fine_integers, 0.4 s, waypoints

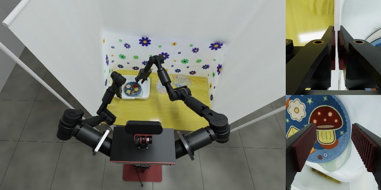R 567 54 90, 3 28 -96, 30 -92 -26, 49. L 421 224 60, 0 0 -100, 100 -2 0, 3. Camera -183 3 1285, 46 1 -89, 3 -100 0
56723,5396,8954,-28287,-4302,-1103,4918,42091,22364,5981,-22459,-21963,20,289

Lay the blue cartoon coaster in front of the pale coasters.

56768,5247,2212,-28226,-4597,-1118,5131,42097,22385,5977,-22452,-21971,20,0
